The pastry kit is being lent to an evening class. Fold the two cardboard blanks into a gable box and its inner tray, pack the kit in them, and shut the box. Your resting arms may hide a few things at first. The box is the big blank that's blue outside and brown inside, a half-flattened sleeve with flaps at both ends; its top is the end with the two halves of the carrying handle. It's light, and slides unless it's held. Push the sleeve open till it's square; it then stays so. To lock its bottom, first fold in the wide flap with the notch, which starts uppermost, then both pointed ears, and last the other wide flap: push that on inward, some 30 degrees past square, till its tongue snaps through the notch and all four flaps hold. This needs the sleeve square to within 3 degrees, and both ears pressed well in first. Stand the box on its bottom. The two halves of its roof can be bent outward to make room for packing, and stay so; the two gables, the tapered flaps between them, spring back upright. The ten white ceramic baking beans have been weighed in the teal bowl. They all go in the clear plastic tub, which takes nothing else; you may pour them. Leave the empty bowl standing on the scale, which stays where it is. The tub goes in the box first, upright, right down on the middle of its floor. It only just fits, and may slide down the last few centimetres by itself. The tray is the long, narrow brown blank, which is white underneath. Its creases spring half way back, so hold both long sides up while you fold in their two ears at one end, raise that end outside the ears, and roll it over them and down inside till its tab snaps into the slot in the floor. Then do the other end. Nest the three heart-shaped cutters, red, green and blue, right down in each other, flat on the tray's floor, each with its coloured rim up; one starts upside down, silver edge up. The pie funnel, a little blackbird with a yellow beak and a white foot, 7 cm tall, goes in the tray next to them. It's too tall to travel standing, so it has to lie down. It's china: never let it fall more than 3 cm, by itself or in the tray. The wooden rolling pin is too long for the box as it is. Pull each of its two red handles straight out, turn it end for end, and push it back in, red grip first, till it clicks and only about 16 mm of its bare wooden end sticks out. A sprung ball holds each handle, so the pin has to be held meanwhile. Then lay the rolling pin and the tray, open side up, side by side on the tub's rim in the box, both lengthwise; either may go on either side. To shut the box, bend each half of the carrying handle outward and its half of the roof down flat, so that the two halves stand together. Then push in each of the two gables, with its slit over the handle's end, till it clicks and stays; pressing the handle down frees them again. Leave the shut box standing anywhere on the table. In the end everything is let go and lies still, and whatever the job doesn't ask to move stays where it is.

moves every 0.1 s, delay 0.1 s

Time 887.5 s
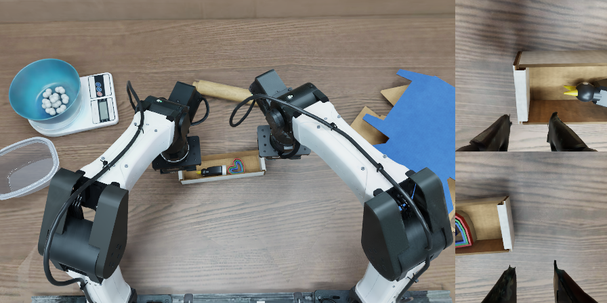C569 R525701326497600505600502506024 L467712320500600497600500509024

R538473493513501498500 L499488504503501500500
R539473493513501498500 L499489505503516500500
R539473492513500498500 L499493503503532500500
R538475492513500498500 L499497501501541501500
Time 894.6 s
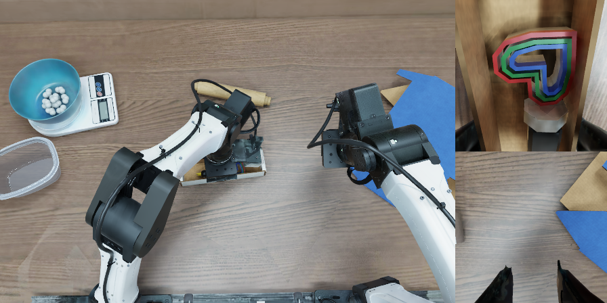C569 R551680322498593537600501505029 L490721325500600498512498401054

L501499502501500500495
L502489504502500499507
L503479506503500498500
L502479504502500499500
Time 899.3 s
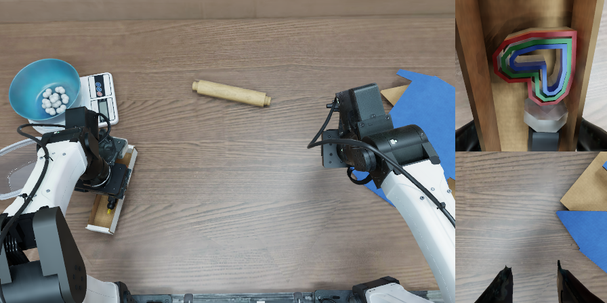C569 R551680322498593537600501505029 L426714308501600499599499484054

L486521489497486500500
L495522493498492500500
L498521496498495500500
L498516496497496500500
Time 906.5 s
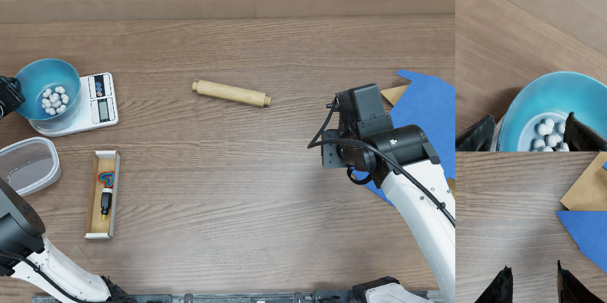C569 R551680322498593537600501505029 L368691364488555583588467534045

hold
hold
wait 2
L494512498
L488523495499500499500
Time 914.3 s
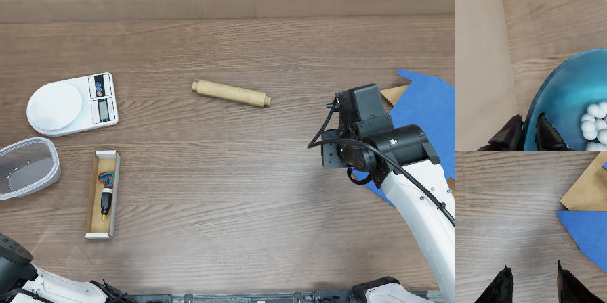C569 R551680322498593537600501505029 L340670320457578546586550495009

L521502498481496522492
L521500497481495523492
L521500497481495523492
L521501496481494523492
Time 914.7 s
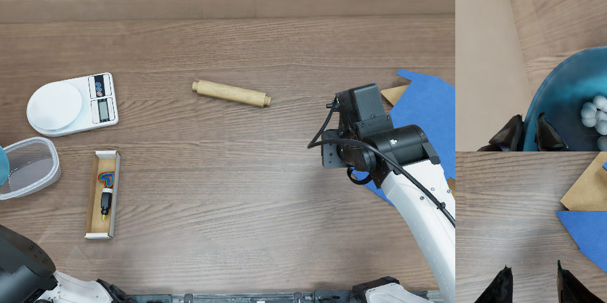C569 R551680322498593537600501505029 L349669325441572537573567486009

L517503494482494521492
L514505492483494519492
L512505491484494518493
L513504492485494517493
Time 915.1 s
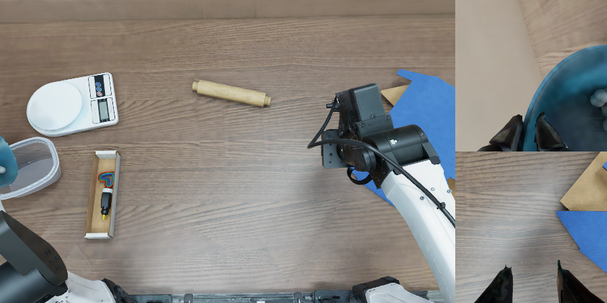C569 R551680322498593537600501505029 L356670330428564529559577477008

L514504493485495517493
L514506494485495517493
L514506493484495517493
L514505492484495517493
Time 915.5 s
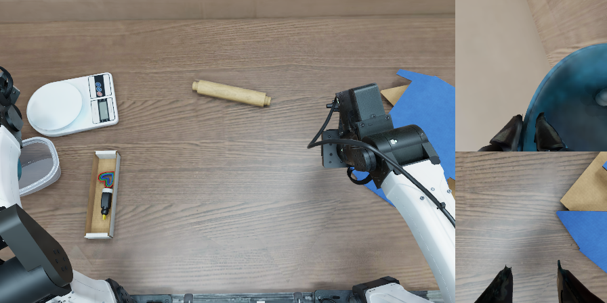C569 R551680322498593537600501505029 L361670333419554524547583471008

L514506492484495517493
L514508493483494517493
L514511493482494517493
L514514493482494517493
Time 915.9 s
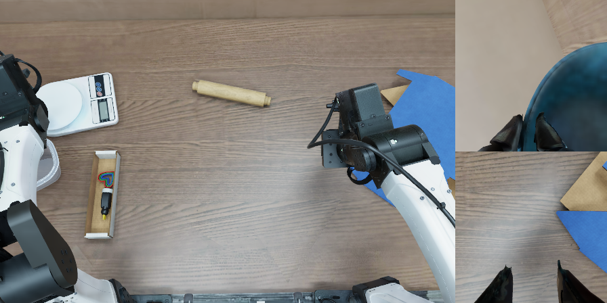C569 R551680322498593537600501505029 L367668337412541522533588466008

L514519492481494516493
L514520491480494515493
L510519489482494511493
L509519488482494510493
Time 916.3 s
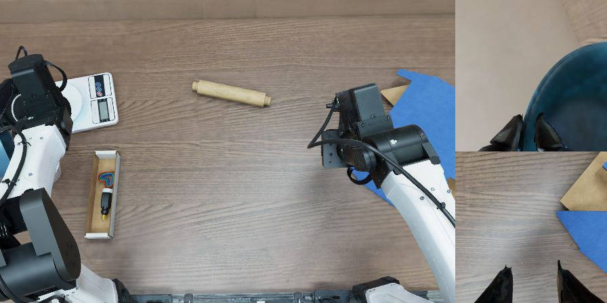C569 R551680322498593537600501505029 L371668340406529519519590460008

L508518489484494510493
L509519491484494509493
L508521490484495507493
L508516491485494510493
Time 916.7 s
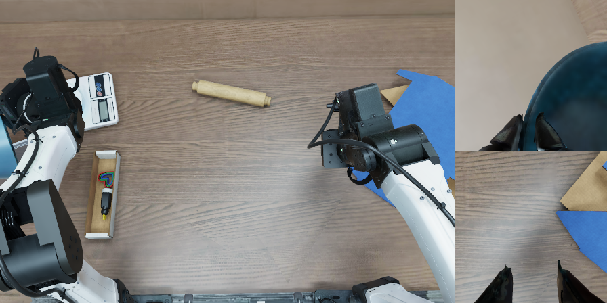C569 R551680322498593537600501505029 L374668341404521517512589455008

L509512492486493513493
L508516490483493509493
L506522486480494504493
L503520486484494501493
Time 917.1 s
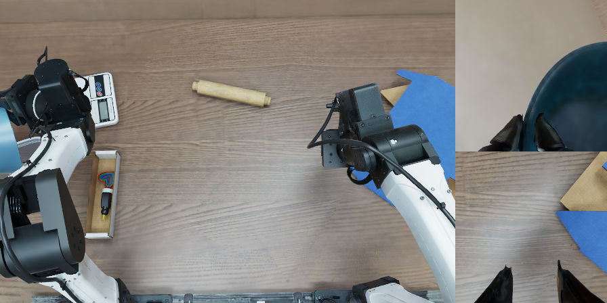C569 R551680322498593537600501505029 L376667342402511515503589455008

L502518488489495501493
L503517489491495501493
L503516490492496501493
L502516492492497500493
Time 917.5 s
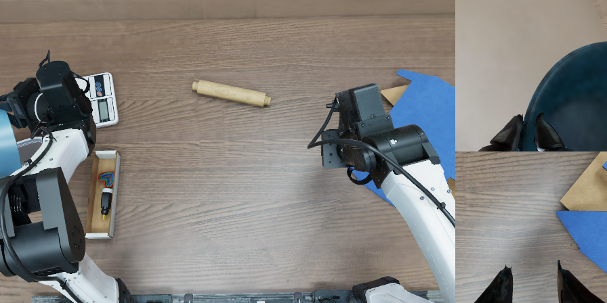C569 R551680322498593537600501505029 L376668341401511512503586449008

L501510495495498500493
L501504497
L501502498
hold
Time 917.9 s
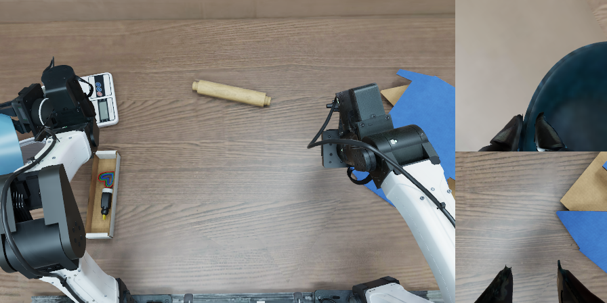C569 R551680322498593537600501505029 L376671339401511509504583445008

hold
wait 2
L489486493506500493493
L479472486512499487493
L472453485527499484493
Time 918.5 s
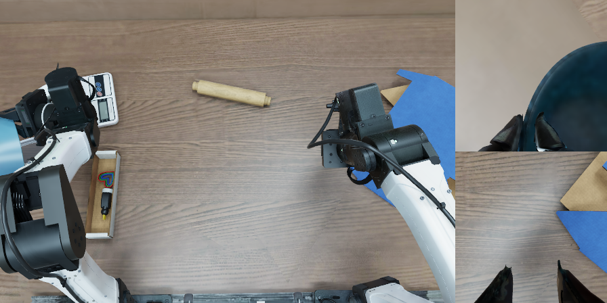C569 R551680322498593537600501505029 L376676337402518507509574434008

L468437488539497484493
L470447489538498482493
L471462491533499480493
L472474492531500479493
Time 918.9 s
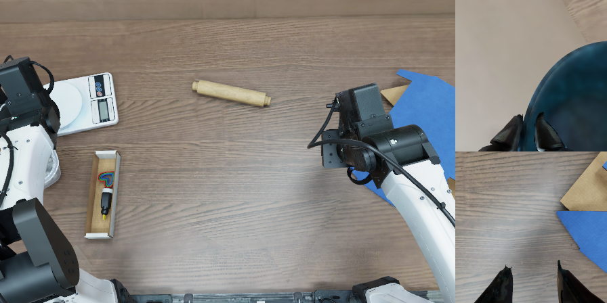C569 R551680322498593537600501505029 L366666329407536506528581448008

L472478494530501480493
L472480494528501479493
L472481495526501479493
L473480496527501480493
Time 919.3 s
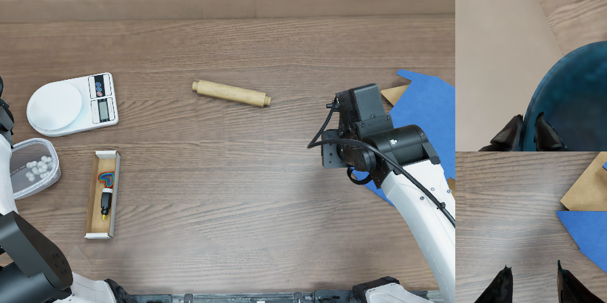C569 R551680322498593537600501505029 L356667322418557510550578464007

L473482497526501480493
L475488497524502479493
L475491499524502478493
L477494500524502478493
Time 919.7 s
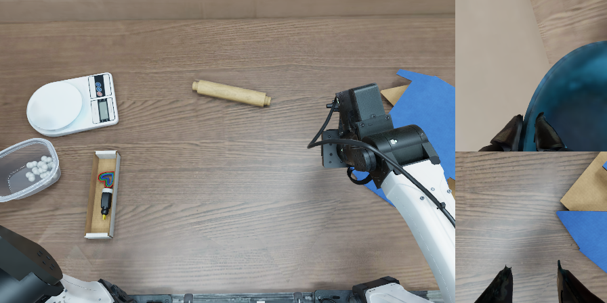C569 R551680322498593537600501505029 L346665316432571519568570479007

L478494501524502479493
L479494501524502479493
L481494502524503479493
L482495502523502479493
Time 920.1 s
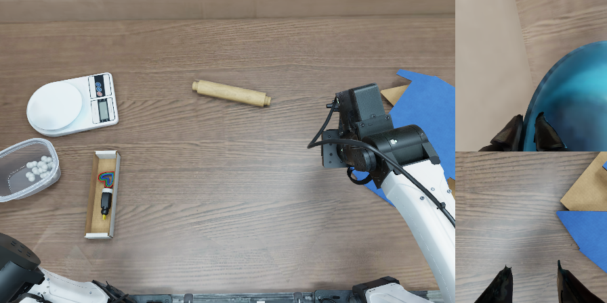C569 R551680322498593537600501505029 L338669311450582529584554492007

L483495503523502479493
L489496508523502480493
L494496513523502481493
L508494526521500485493
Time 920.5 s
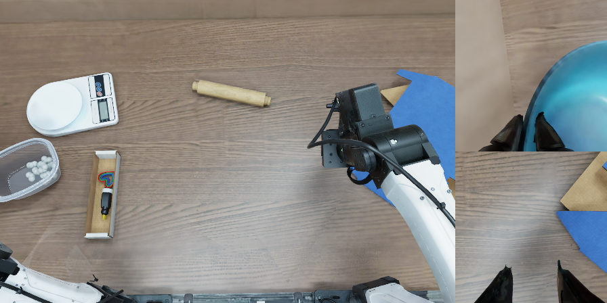C569 R551680322498593537600501505029 L333673308470586541594533500007

L518491537518498489493
L524490542515496491493
L529497544513494490493
L528498542512492489493
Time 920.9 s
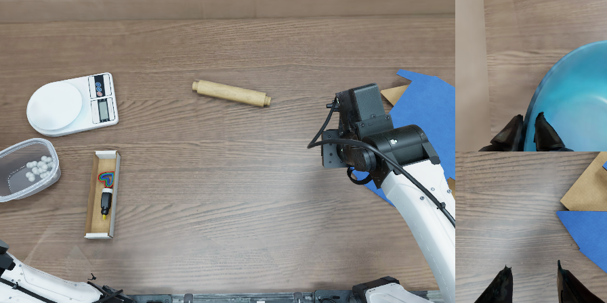C569 R551680322498593537600501505029 L337677317479584550597522505007

L523495534511491490493
L522493534511490491494
L522494535511490491494
L522494533510490491494
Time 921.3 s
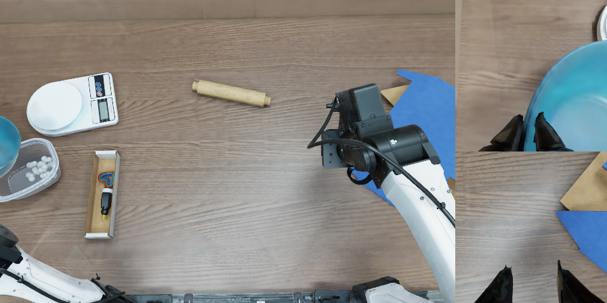C569 R551680322498593537600501505029 L344682329483583553598513512007

L522494533510490491494
L521497533510489490494
L519498530509490490494
L520498533509490490494
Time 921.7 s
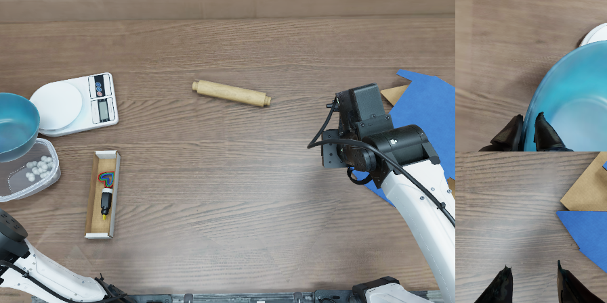C569 R551680322498593537600501505029 L352684339484581557598505520007

L520499535509489490494
L519502532507490490494
L520507532507490488494
L517508531507490489493
